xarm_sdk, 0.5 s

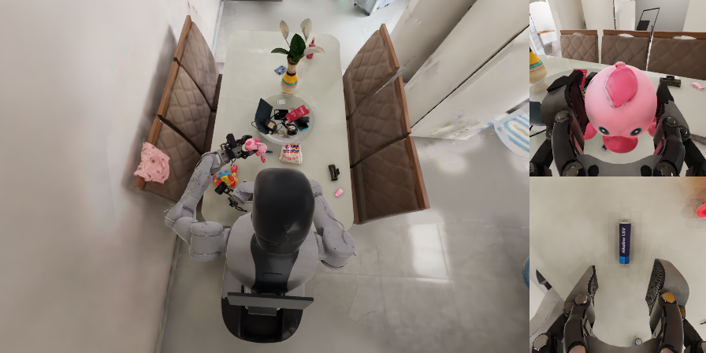R 247 213 43, 4 31 -95, 86 -49 -12, 56. L 499 112 273, 43 -89 17, -90 -44 -3, 69. Camera -35 37 1272, 34 1 -94, 6 -100 2
right.set_servo_cartesian([247.1, 212.7, 42.9, -172.6, -16.5, 58.4])
right.set_gripper_position(393)
left.set_servo_cartesian([499.1, 112.2, 273.2, -10.1, -80.2, 126.3])
left.set_gripper_position(490)

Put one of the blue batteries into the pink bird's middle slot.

right.set_servo_cartesian([243.0, 210.6, 17.3, -172.6, -16.3, 58.2])
right.set_gripper_position(178)
left.set_servo_cartesian([499.1, 112.2, 272.9, -10.6, -80.2, 126.8])
left.set_gripper_position(197)
